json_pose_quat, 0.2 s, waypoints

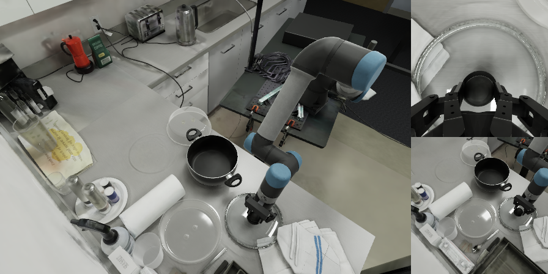R 694 186 58, 21 1 -98, 9 -100 0, 43. Camera 1086 293 1048, -43 -44 -79, -72 69 0
{"arm": {"position": [0.694, 0.186, 0.058], "rotation": [0.002, -0.994, -0.044, -0.104], "gripper": 0.043}}

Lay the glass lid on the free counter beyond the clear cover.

{"arm": {"position": [0.696, 0.172, 0.065], "gripper": 0.003}}
